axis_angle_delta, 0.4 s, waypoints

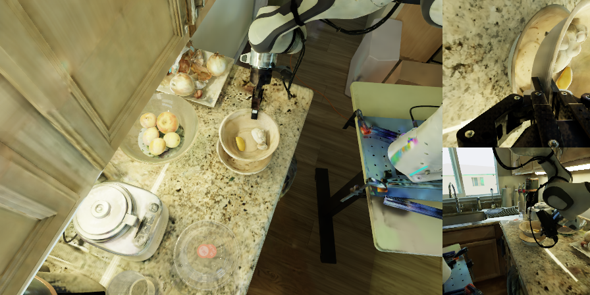R 545 -96 119, 4 64 -77, 15 76 63, 11. Camera 622 471 961, 3 -45 -89, -100 -8 0

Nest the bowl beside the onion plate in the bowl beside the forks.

position: 0.6 1.5 -2.3; rotation: -0.94 0.01 -0.33 5.5; gripper: 1.1
